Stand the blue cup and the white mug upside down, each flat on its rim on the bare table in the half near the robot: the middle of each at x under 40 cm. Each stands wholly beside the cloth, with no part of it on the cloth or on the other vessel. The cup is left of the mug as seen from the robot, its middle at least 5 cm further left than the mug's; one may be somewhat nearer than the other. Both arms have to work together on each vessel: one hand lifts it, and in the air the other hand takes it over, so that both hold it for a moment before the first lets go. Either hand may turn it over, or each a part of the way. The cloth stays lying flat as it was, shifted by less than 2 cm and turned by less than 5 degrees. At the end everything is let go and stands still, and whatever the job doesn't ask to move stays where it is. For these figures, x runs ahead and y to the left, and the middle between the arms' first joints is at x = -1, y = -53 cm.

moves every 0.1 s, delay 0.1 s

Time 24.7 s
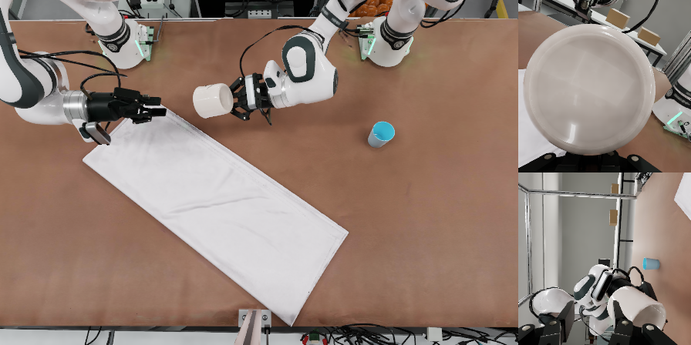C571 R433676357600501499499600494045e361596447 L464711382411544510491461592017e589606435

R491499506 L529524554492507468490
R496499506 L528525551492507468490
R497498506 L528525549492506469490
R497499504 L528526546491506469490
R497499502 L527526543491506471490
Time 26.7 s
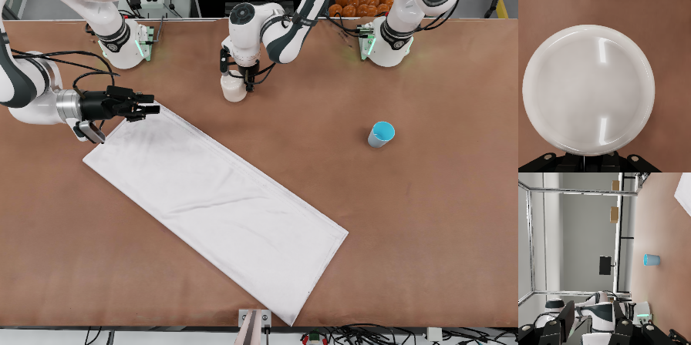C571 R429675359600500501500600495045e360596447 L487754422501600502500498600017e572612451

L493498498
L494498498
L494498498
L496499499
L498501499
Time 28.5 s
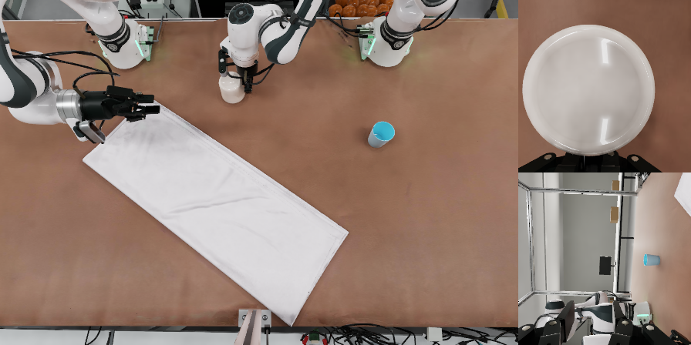C571 R429675359600500501500600495045e360596447 L485755421500600500499500600017e571613452

L499508501
L499508501
L500509501
L501511502
L502514502
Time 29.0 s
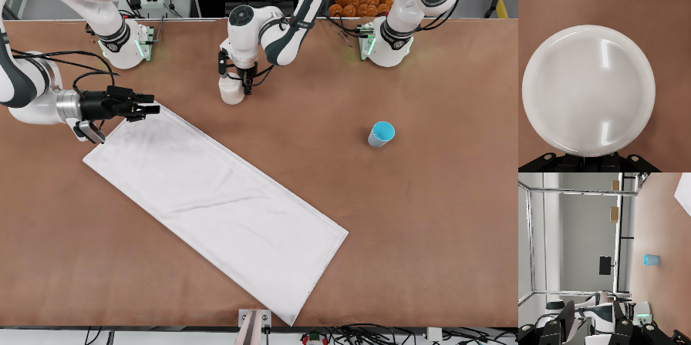C571 R429675359600500501500600495045e360596447 L485757421499600500499500600017e570614452

L502514502
L502516503
L503518503
L503518503
L500500500500500500490
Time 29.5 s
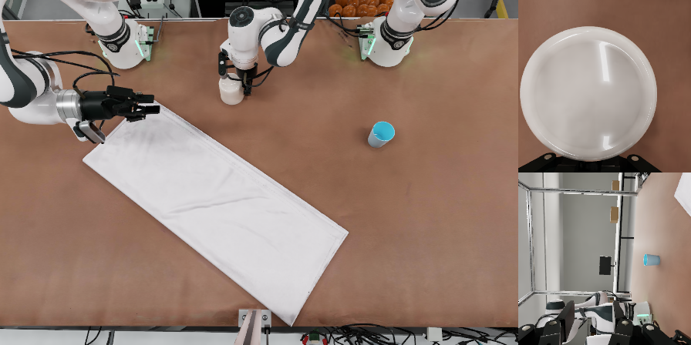C571 R429675359600500501500600495045e360596447 L484758421499600499499501600017e569614452

hold
hold
hold
hold
L500500501500500500532
L500500501500500500532
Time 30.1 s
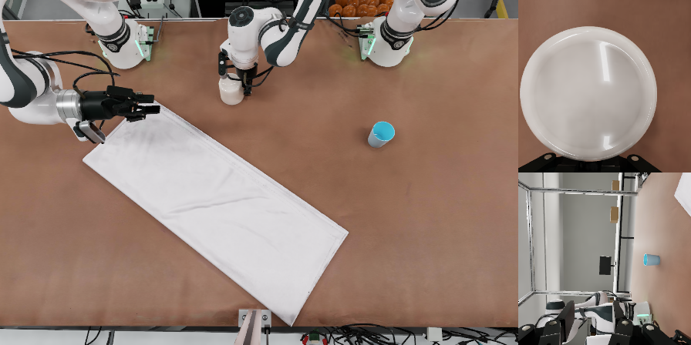C571 R429675359600500501500600495045e360596447 L484758420499600499499501600017e569614452

L500500501501500500532
L502501501501500500520
L503502502501500499507
L504502502
L504502502
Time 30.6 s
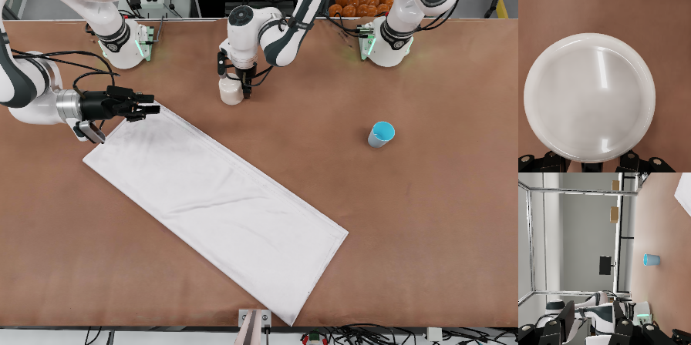C571 R429675359600500501500600495045e360596447 L483757420498600498499501600049e569614452

L504502501
L504502501
L503502501
L502501501
hold
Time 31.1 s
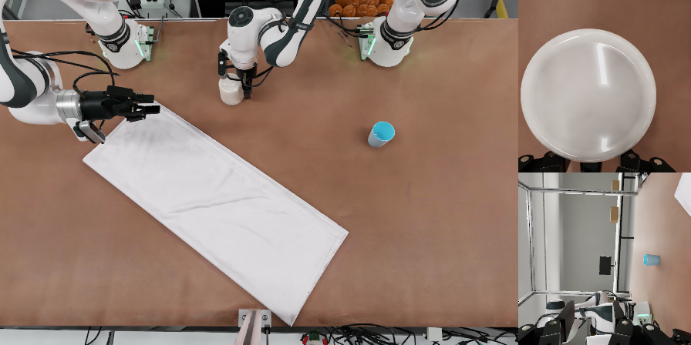C571 R429675359600500501500600495045e360596447 L484758421499600499499501600050e569614451

L502481500
L503462500
L511438496
L520418492
L540417484
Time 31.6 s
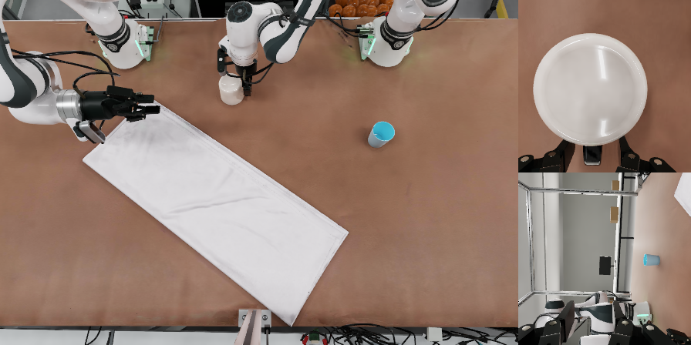C571 R429675359600500501500600495045e360596447 L484753421500600500499500600050e571612452

L558424479
L577445475500500501540
L587462474500501501540
L591477474501502501538
L591484474501502501524
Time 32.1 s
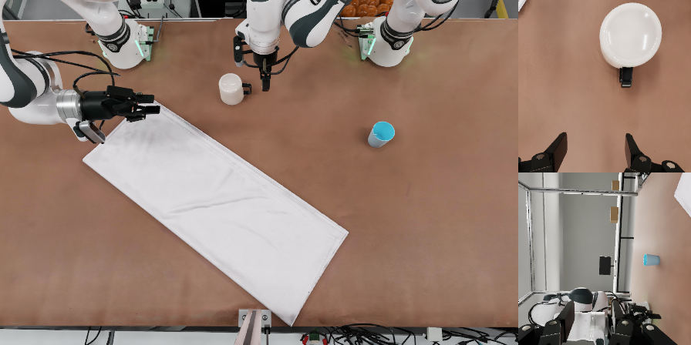C571 R429675359600500501500600495045e360596447 L504728409500600499497501600072e595598453

L588487474500502501510
L585488474
L583488475500502503500
L582487475500502503500
L581487475500503504500
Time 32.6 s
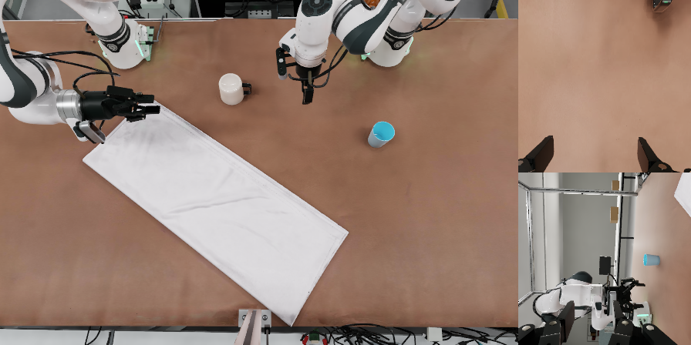C571 R429675359600500501500600495045e360596447 L536725396503600500497500600089e615593455

L581486475500503504500
L580487476500502503500
L580487477500502503500
L578488477500502503500
L577489476500503503500
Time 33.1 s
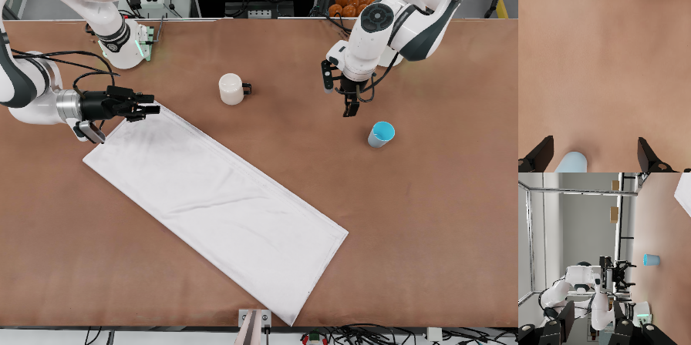C571 R429675359600500501500600495045e360596447 L564723384503600500497500600089e630593460

L574494477500503503500
L572499477500502503500
L559509482500502503500
L548518485500502503500
L527525491500503503500
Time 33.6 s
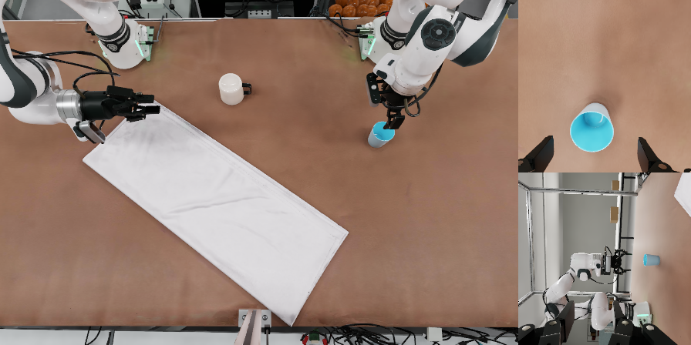C571 R429675359600500501500600495045e360596447 L596723372502600501496499600089e638594463

L513530494499503502500
L504525496
L499517497
L498509496
L497504496
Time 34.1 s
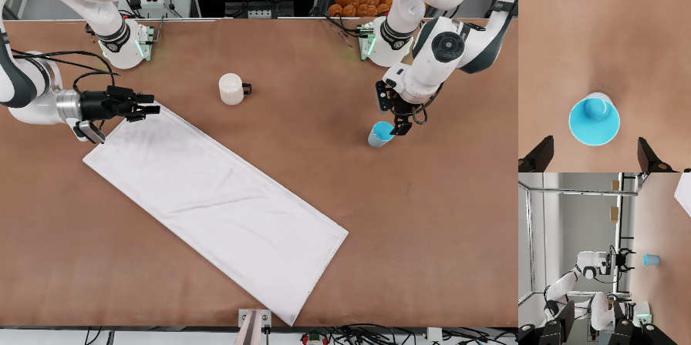C571 R429675359600500501500600495045e360596447 L602730371502600501497499600089e636593460

L496501496499502502500
L496500496499502502500
L496501497
L496501498
L497501500
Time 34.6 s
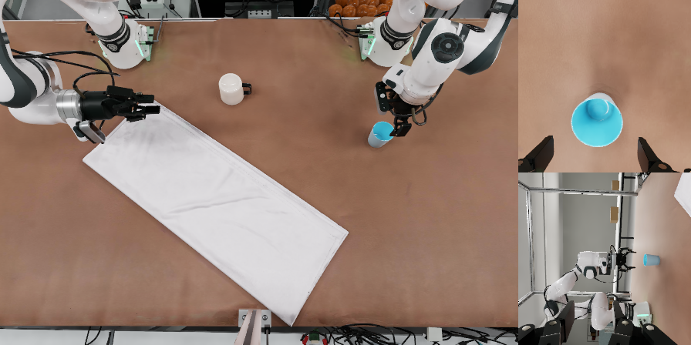C571 R429675359600500501500600495045e360596447 L602730370501600500499500600089e636593459

L497501501
L498501501
L498501500
hold
hold
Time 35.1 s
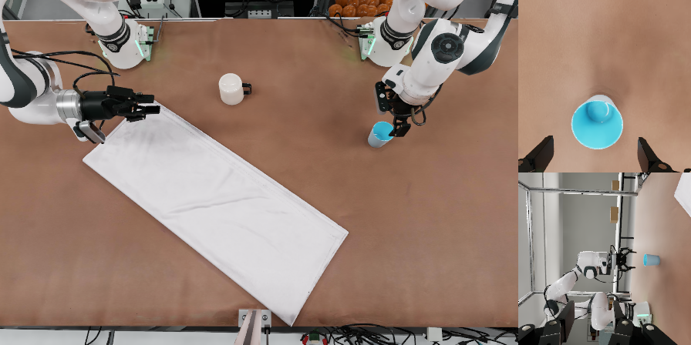C571 R429675359600500501500600495045e360596447 L601730370501600500499500600089e636593459

hold
hold
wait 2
L502511499
L503524499
L504537500
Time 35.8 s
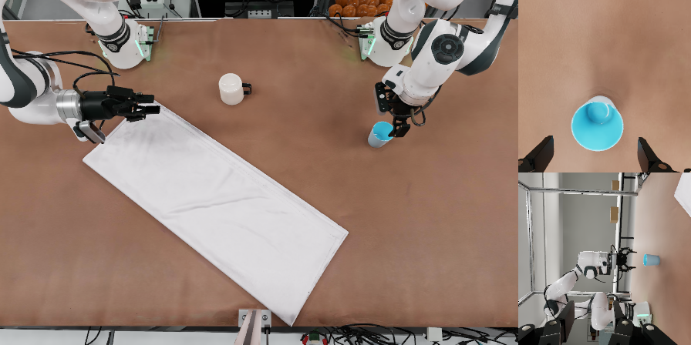C571 R429675359600500501500600495045e360596447 L601731369500600500499500600089e634593458

L505547502
L504545503
L503541503
L502530502
L501521502
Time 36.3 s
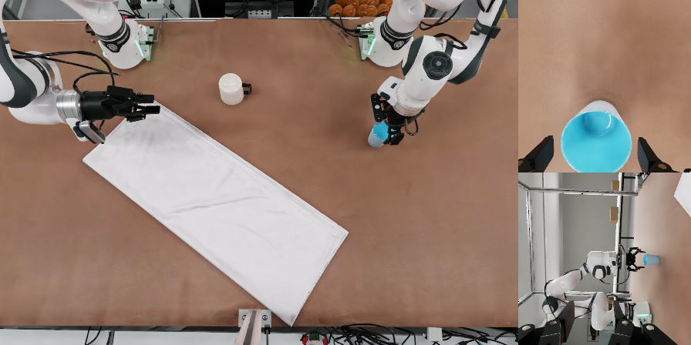C571 R429675359600500501500600495045e360596447 L602746369500600500498500600089e624594447

L501511502
L500504502
hold
L498498501
L498498501
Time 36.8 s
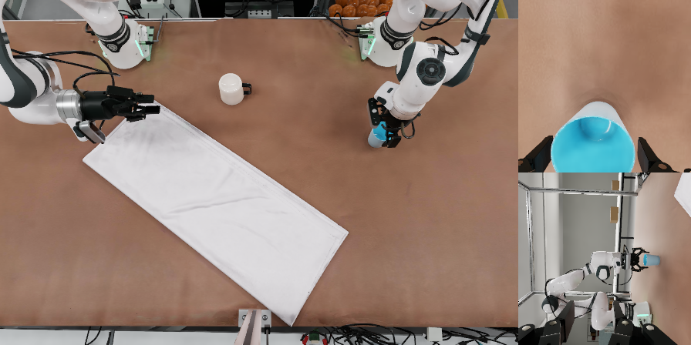C571 R429675359600500501500600495045e360596447 L603750369501600501499499600089e618595443

L498498501
L498498501500500501460
L498498501500500501460
L498498501500500501460
L498498501500500501460
L498498501500500501460
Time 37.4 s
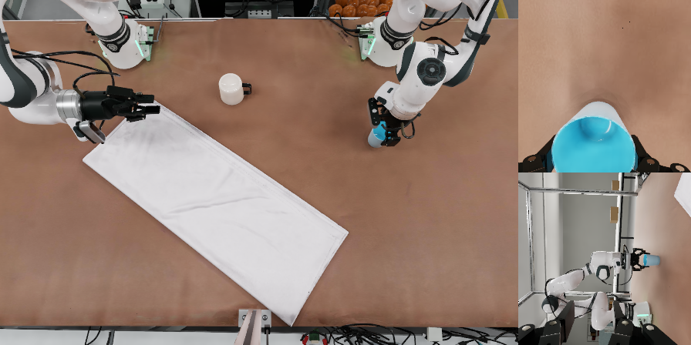C571 R429675359600500501500600495045e360596447 L603750369501600501499499600075e618595443

L498498501500500501460
L498498501
L498498501
L499498502
L499498502
L499499502
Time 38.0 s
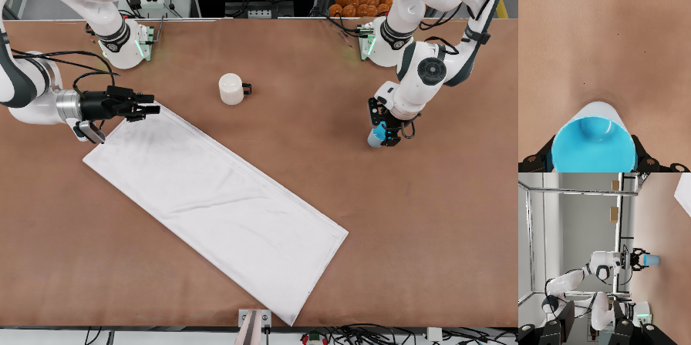C571 R429675359600500501500600495045e360596447 L603750369500600500499500600075e618595443

L500500503
L501501503
L501501503
L501501503
L501501503
L501501502
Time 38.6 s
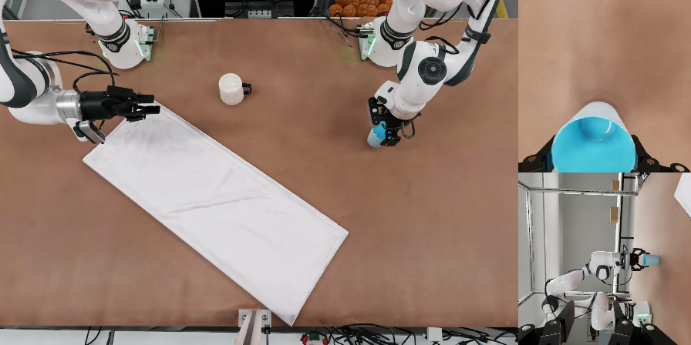C571 R429675359600500501500600495045e360596447 L602749369500600500499500600075e619595444

hold
hold
hold
R514505500500500500540 L500480500500500502490
R528510500500500500540 L499461500500499504490
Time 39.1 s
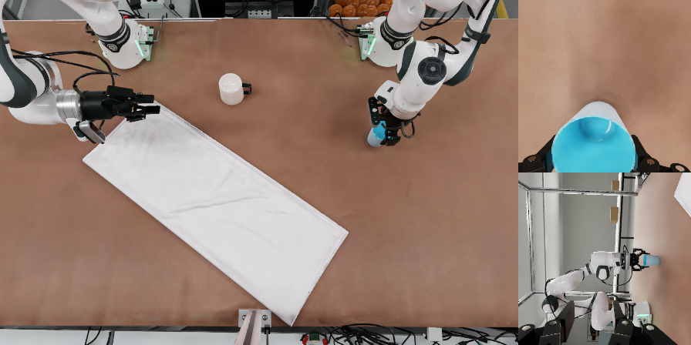C571 R429675359600500501500600495045e360596447 L602750370500600501499499600075e619595444

R544516500501500499540 L494440498501498515490
R555519498501501498530 L491425494501495525490
R562524498501501498516 L483420492502494533490
R564526496501502498500 L474422492502494537490
R564526494501502498500 L460433491502494538490
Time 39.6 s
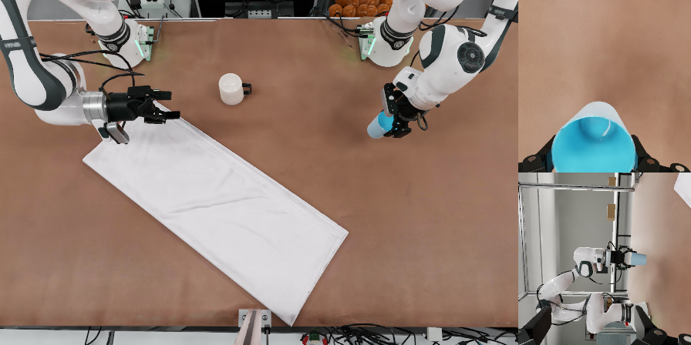C571 R446681361600502502498600496090e363597444 L597730370476597505496494600075e638594457

R564524492501501497500 L449443488503495537490
R564524490501501497500 L439457486503495535490
R565524489501502497500 L435467482504495533490
R566524489501502498500 L434476480504495532490
R568523490501502498500 L434481478504494532490
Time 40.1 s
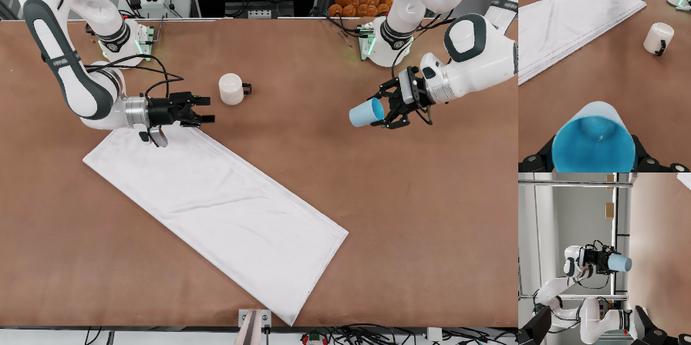C571 R469689361600502502498600498090e369601435 L576710369430571506495487599075e657600461

R567521490 L434483475504494532490
R567519490501502498500 L435483473504493532490
R563517490501502498500 L436482472503492532490
R559515490501502498500 L438481472503492533490
R552513490501502498500 L445482473503492530490
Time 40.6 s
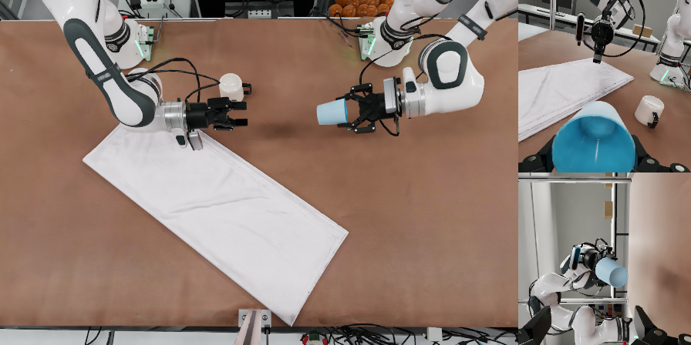C571 R492695361600502503498600499090e376607426 L548704367406534506499478598075e665609440

R547511490501502498500 L452483472504492528490e542578437
R540508490501503498500 L462485471503492523490
R534507490500503498500 L470488470502493518490
R523506491500503499500 L484492471500494510490
R515505492 L494496472499494504490
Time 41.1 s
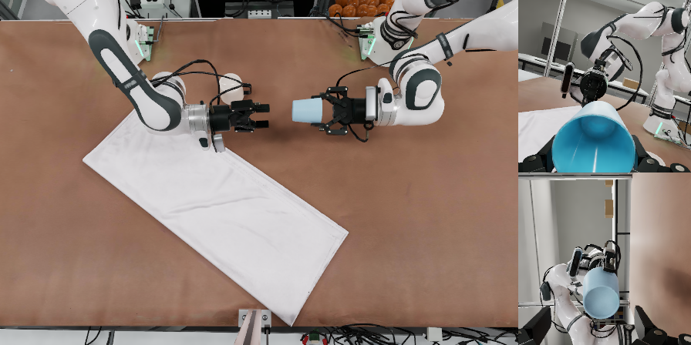C571 R507697361600501503499600500090e382612420 L530699366400502504503472596075e676630420

R509505492500503499500 L502499474498495499490
R506504493500503499500 L505501476498495497490
R506505494500503499500 L506502477497496496490
R506505494 L506503478497496496490
R505505495 L504502482497497496490
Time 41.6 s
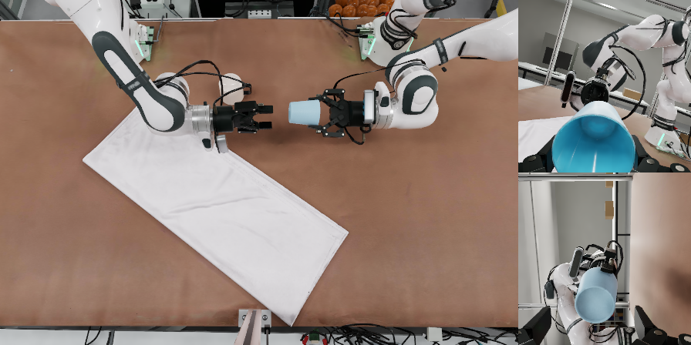C571 R509697360600501502499600500090e383613419 L529698363400497501502471596075e678636416

R504504497 L502501489498498497490
R503502498 L500501496
hold
L498500502
L499500502
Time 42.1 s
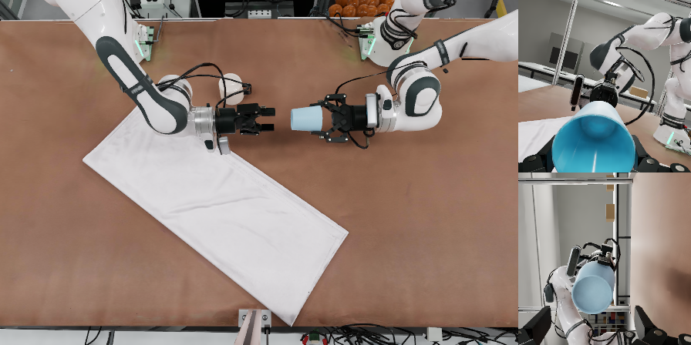C571 R510699359600500501500600500090e384615418 L530698359400499499499473596075e678636416

R498499500
R498499501
R498499501
R498499501
R498499501
R498499501
R499499501
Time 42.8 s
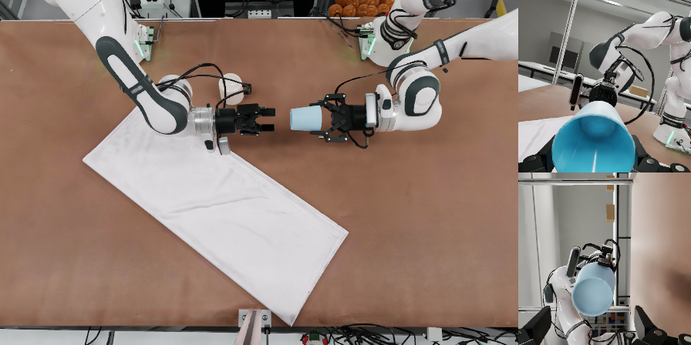C571 R510699358600500500500600500090e384615418 L529698359400500499499474596075e677636416

R499499502
R499499502
R499499502
R499499502
R499499501
R499499501
R509498501
R520497501
R532497500
R541498499
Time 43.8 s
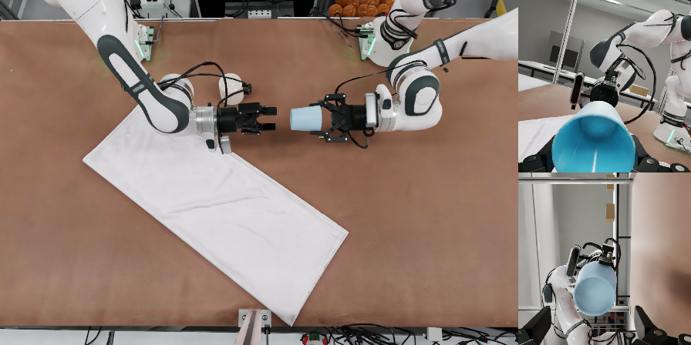C571 R511698359600500501500600499090e384615418 L529699359400501499499474596075e677635416

R542500497
R539504494
R531507491
R523509489503501499500
R516508488503501499500
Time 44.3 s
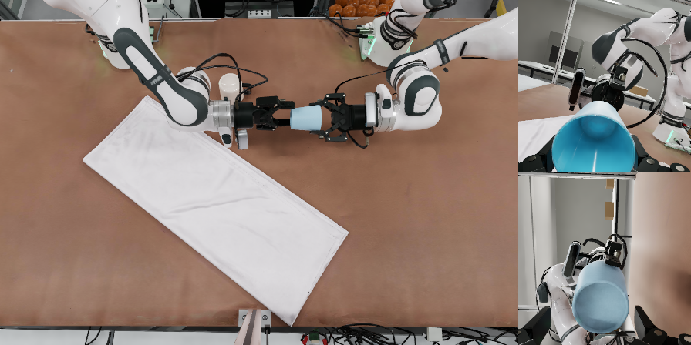C571 R524696361600502501498600497090e390617419 L529698359400500499499474596075e677635416

R511507489503501498500
R508505490503501498500
R507505492503501499500
R507505492503501499500
R507504492503501499500
